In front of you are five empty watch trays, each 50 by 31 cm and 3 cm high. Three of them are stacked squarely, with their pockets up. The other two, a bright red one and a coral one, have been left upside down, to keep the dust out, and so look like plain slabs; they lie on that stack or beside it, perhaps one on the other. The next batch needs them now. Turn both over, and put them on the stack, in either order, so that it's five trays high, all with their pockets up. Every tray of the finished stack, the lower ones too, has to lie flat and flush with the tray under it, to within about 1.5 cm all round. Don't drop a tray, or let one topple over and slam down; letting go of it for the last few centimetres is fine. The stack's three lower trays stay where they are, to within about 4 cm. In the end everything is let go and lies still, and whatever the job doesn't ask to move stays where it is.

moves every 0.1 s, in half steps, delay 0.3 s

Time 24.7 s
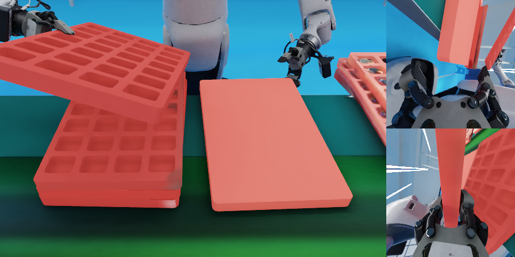C540 R431582428591516462473593474032e367526515 L575644487439541432462410480120e594554570

R486500496500498500490
R486500496500498500490
R488498494500500498490
R492496492
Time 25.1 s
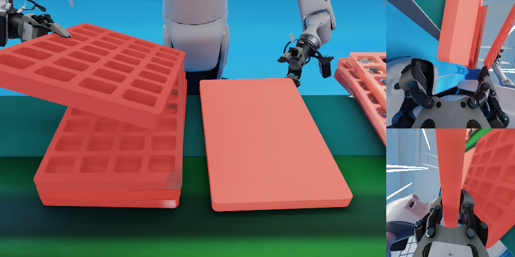C540 R429584428592517464474593476032e367528515 L575644487440540431462410480120e592554571

R494494492
R496492492
R496492494
R496492494
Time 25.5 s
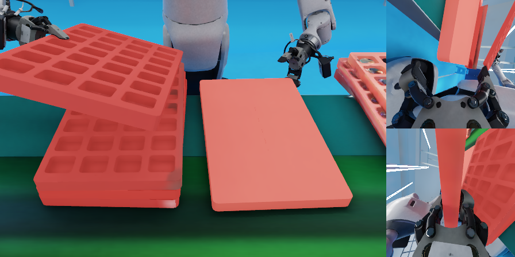C540 R428585429592516465474594476032e368530515 L575644487439541431462410480120e592555571

R496492494
R496494496
R498498496
R498498498
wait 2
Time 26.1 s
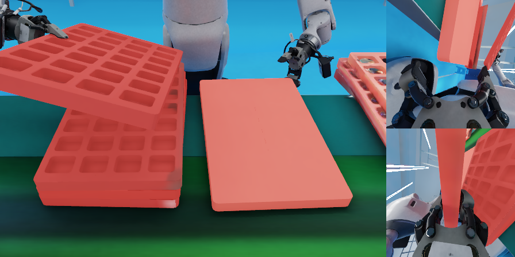C540 R427584428592516465475594476032e368530515 L575644487439540431462410480120e592555571

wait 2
R486526504512496500490 L496504488
R472554510524494500490 L492510474
R474552504520496498490 L492510474
R478544502518496496490 L492510476
R480546504518498496490 L492510478
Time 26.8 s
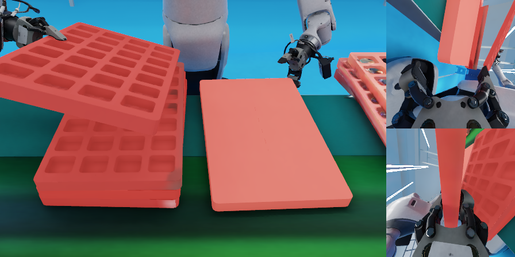C540 R425587429593519468474595481032e368532514 L575644485440541432462410480120e592555570

R482544502516498498490 L492508478
R490532502512498498490 L494506484
R494526500506500498490 L494506486
R496526502 L494506488
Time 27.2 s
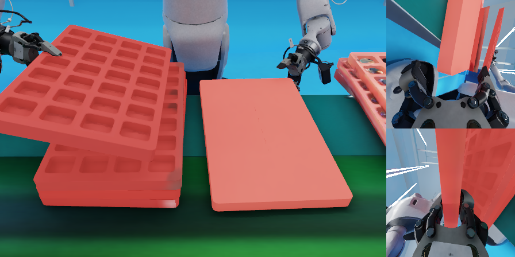C540 R420597430594522473476597493032e370541512 L574646480439541432462410480120e592559568

R498526504504498500490 L496506488
R500520504 L496504490
R500516502 L496504492e488510498
R500516502504498500490 L496504494e488510498
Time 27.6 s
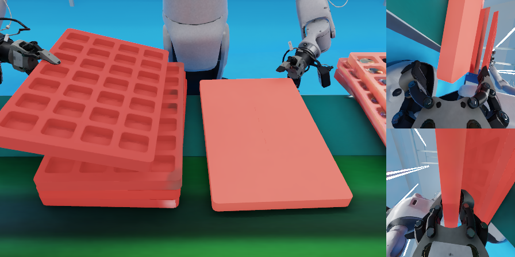C540 R418602430594522475476597497032e372546511 L573648478439541432462410480120e591561566

R500516502 L500502492
R500516502 L500502492
R502514502 L498502494
R502508502
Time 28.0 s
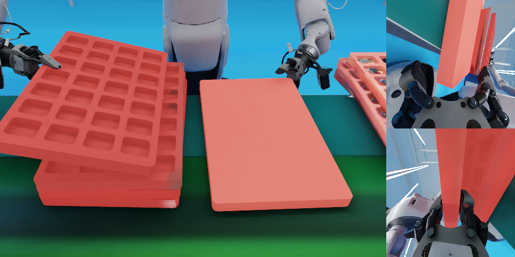C540 R418605430594523476476597498032e373548510 L572649476439541432462410480120e590562565

R502504502
R502504504
R502504504
R502504504
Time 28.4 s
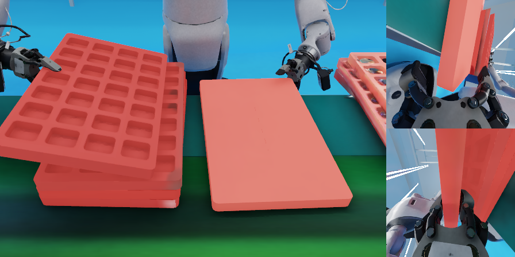C540 R417606430594523476476597499032e374550509 L572649475440541431462410480120e590563565

R502502502
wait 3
R504528500502500516540
R506556500502500532540
R506562504500498534540
R504558502500500532523
R504548502500500522509
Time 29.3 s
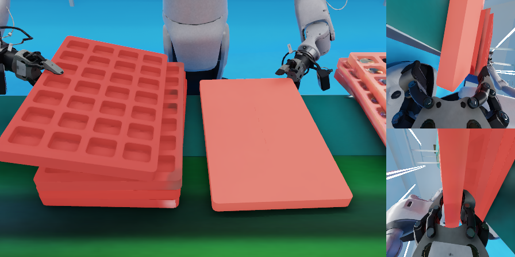C540 R418611430592530476469595500047e374549509 L572649475439541432462410480120e590563565

R502540504500498514500
R490530502502500506500
R480516500
R458494498
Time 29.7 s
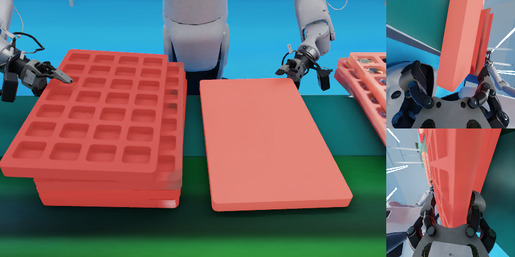C540 R419622430585547476451587499079e373548510 L572649475439541431462410480120e590563565

R444478498
R440468483
R444462474
R470464456
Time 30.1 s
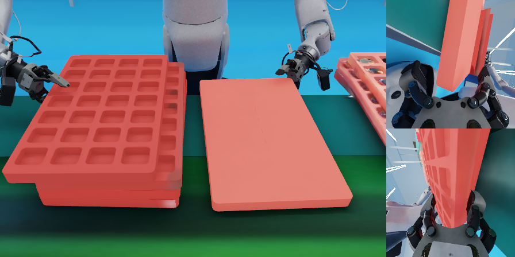C540 R414624431585548477450587500079e374549509 L572649475439541431462410480120e590563565

R492472446
R512482456
R520490468
R522496486
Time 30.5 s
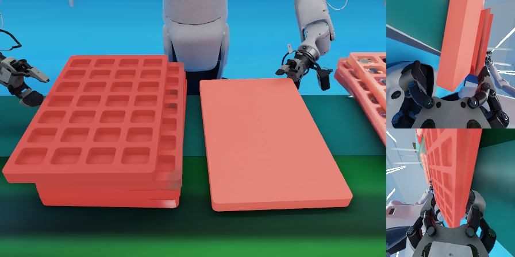C540 R406617425584549477449586500079e374549506 L572649475439541431462410480120e590563565

R524496496
R526498502
R528500504
R534500504
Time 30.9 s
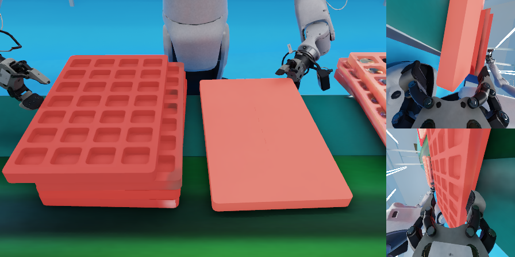C540 R410615420584548476450587499079e375551503 L572649475439541431462410480120e590563565

R530502504
R526504506
R516506508
R514506508
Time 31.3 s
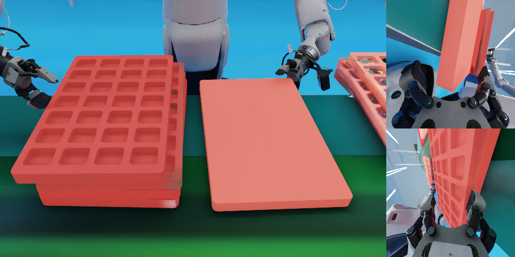C540 R416613419584548475450587499079e375550504 L572649475439541431462410480120e590563565

R512504506
R516504506
R516504506
R516504506
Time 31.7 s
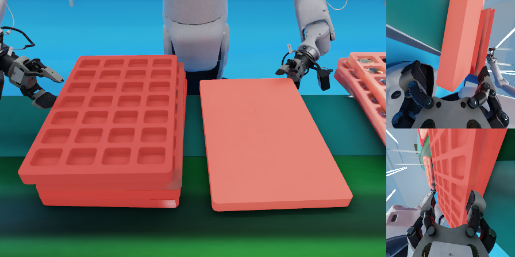C540 R419613419584548475450587499079e374549505 L572649475439541431462410480120e590563565

R512506506
R506506506
R504506506
R502506506
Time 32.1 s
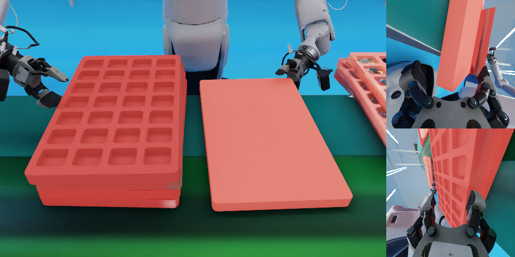C540 R422613419584548475450587499079e374549505 L572649475439541431462410480120e590563565

R500506506
R500506506
R500506506
R500506506
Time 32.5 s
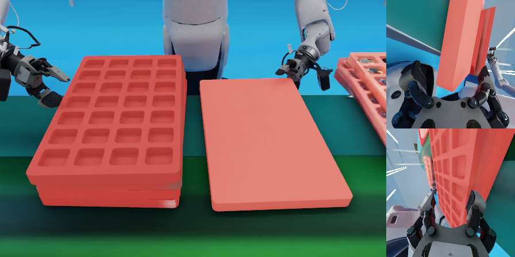C540 R422613419584548475450587499079e374549505 L572649475439541431462410480120e590563565

R500504504
hold
hold
hold
R488472498488504502520 L500496500498500504460
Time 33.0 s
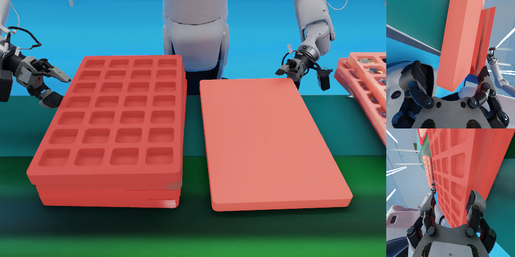C540 R423614419584549476450586500079e374548506 L572649475439541431462410480120e590563565

R478442496478508504520 L500492500496500508460
R474442498480508504513 L500492500496502508460
R496446502476500504500 L502488498496502508460
R516440502470494504500 L504482498494502510460
R526434502466492506500 L504468496492502512460
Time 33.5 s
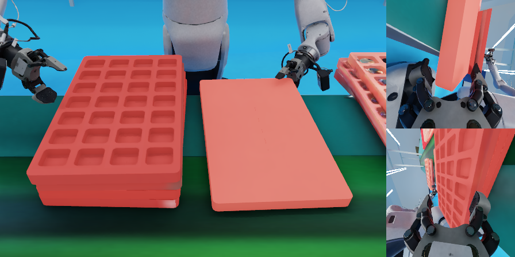C540 R421607419583547469449586493098e371543509 L572648475438537430466408482084e590563564

R530436502464490506500 L506462496492502512460
R536452504466488506500 L506446496492504512460e504490508
R536464502468490506500 L506434496492504512460e500484516
R528476500478494504500 L508444496494500510462
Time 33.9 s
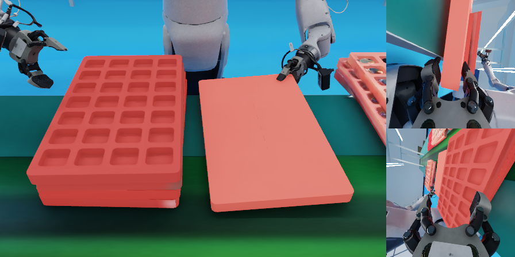C540 R424595419583541461447580473099e368534513 L571643474436527428475404486044e591563563

R536486498476492504500 L504450500496500508464
R550490496466492506500 L504446502498502506466
R562492497462490506500 L506440502496504506467e500480518
R564494499464490506500 L506434498494506506467e496484516
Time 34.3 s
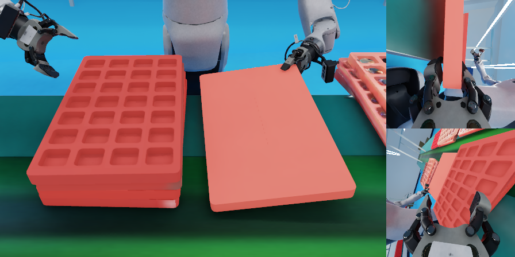C540 R431589419583536458446569451099e368530514 L572630474433517428484402491034e592560566

R564492497464490504500 L506434494492502508467
R564492497464490506500 L504434496492502508490
R562494495464492506500 L502436498494504508490
R562492495464492506500 L504436498494504506490e500482514
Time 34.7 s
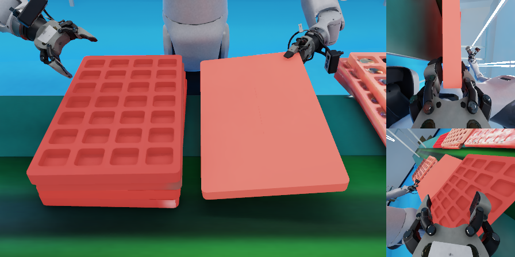C540 R443589419585529456447549431099e368534513 L573619474431513429489401493034e592556569

R538492496480494502500 L502460498496504502490e494494508
R534490496482494500500e512538502 L502464498496502504490
R534494492476496504500e514542502 L502458498496502506490
R538494494478496502500 L502456496494502504490
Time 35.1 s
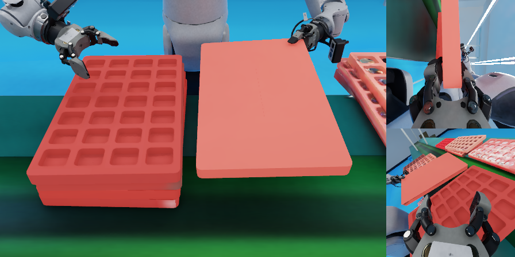C540 R453589419586524455449531420099e370540513 L573610474429508430493400496034e593553572

R524494498488498500500 L500474498
R518492494488498500500 L500478498496502502490
R518494494486498500500 L502476498
R518494494488498500500 L502474498
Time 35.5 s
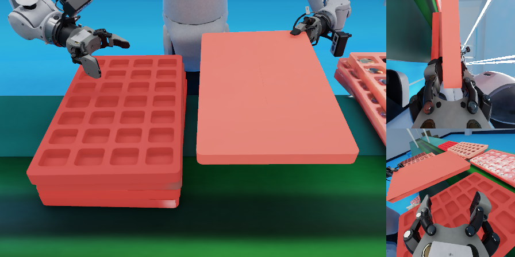C540 R460588418587520455451518415099e372547513 L573603474429504430497400497034e592551573

R514494494492498500500 L500478498498504502490
R514494494492498500500 L500478496
R514496496490498502500 L500480498
R514496496490500502500 L500480498496502500490
